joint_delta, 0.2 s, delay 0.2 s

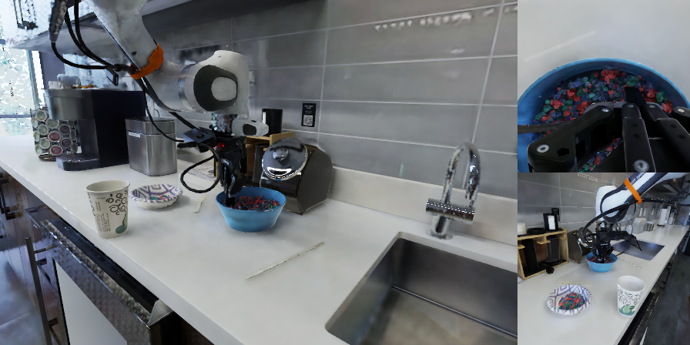R joints -8 13 2 -119 0 134 26, 578 -65 55, 0 0 -100, 54 84 0, 2. Camera 31 -448 308, 85 47 -26, 49 -87 2

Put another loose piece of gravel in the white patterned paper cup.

R503480500488495493506498
